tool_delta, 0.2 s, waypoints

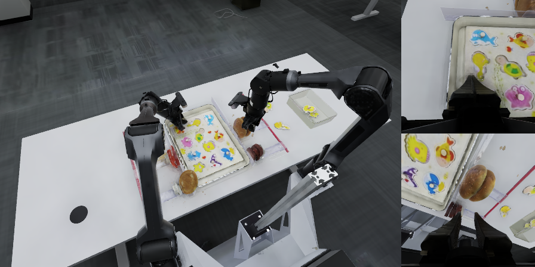R 207 631 478, 14 98 -10, 59 -1 81, 27. L -76 727 578, 50 83 24, 45 -1 -89, 0. Camera 748, 0 82 57, 100 0 0

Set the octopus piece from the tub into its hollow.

R467580514496496496501 L498501502499499500500
